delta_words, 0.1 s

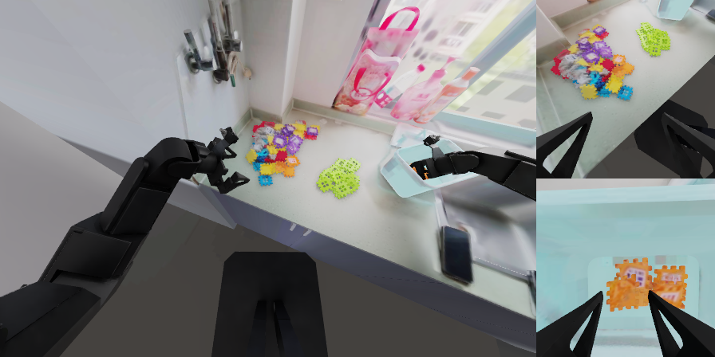R 566 483 321, -12 92 37, 96 1 27, 64. L -83 369 253, 63 70 33, 46 1 -89, 99. Base. Camera 531, 1 86 51, 100 -1 0

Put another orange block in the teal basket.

R right 2 up 4 away 4 tipaway 1 cw 1 open 1 L right 0 tipaway 0 B500500500
